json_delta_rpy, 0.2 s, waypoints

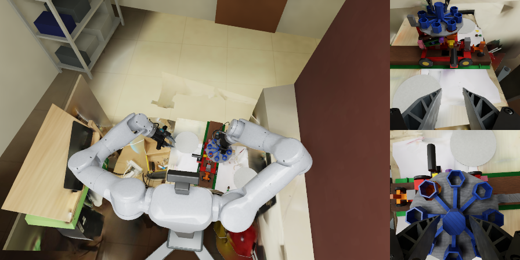R 386 -156 183, 5 26 -97, 98 -18 0, 38. L 369 109 191, -6 -71 -70, -100 9 0, 28. Camera -155 -47 1355, 48 3 -88, 10 -99 2

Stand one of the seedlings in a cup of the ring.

{"right": {"position": {"x": -3.3, "y": -15.3, "z": 8.8}, "rotation": {"roll": -0.1, "pitch": 0.2, "yaw": 0.0}}, "left": {"position": {"x": 0.3, "y": -0.6, "z": -0.6}, "rotation": {"roll": 0.0, "pitch": -0.1, "yaw": 0.0}}}
